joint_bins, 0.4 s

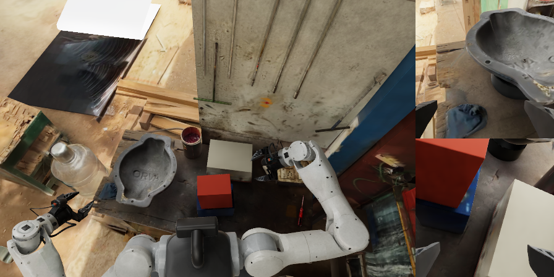R joints -117 7 124 -103 43 0 78, 361 -258 288, 8 62 -78, 96 16 22, 80. L joints 145 -44 -171 -101 -32 28 -79, 259 502 274, 72 -40 -57, -50 -86 -3, 80. Camera -99 -34 1329, 52 -1 -86, -4 -100 -1

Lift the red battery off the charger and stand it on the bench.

128 200 109 137 172 96 132 255 128 128 128 128 128 128 128 255
